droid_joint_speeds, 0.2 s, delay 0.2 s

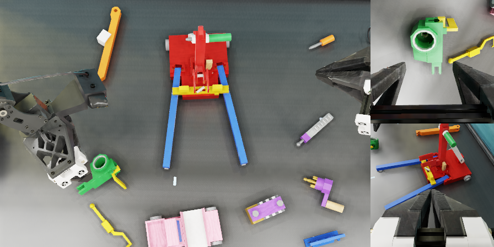R joints -17 -51 64 18 16 -21, 91 -194 213, 25 85 -47, 96 -29 0, 0. L joints 8 -11 58 -37 29 5, -22 180 61, -27 -35 -90, -78 -47 42, 55. Camera -149 -10 780, 27 2 -96, 3 -100 -1

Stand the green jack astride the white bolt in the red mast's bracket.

[0.00, 0.00, 0.00, 0.00, 0.00, 0.00, 1.00, -0.03, 0.10, -0.01, -0.11, -0.07, 0.09, 0.01]
